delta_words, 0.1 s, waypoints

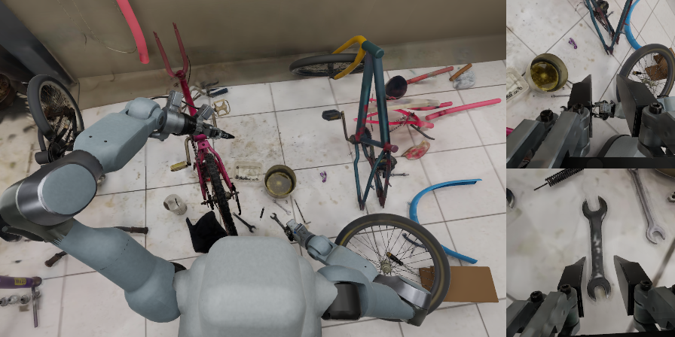R 170 1395 189, -35 84 41, 75 0 66, 26. L -78 842 426, 76 64 10, 57 -58 -58, 22. Camera 1463, 0 94 34, 100 0 0

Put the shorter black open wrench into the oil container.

R right 2 down 3 near 3 tipaway 0 open 1 L right 1 tipaway 0 open 1
